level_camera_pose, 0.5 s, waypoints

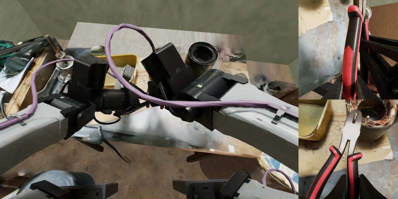R 50 413 239, -10 81 58, 98 0 17, 15. L 7 421 201, 84 48 24, 50 -86 -3, 12. Camera 573, 2 90 44, 100 -2 0
R512603310490581558598500517015 L502605300584548524550414497012

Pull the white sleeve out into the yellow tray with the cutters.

R519605312477580555592500539000 L502607304588547506547413485000
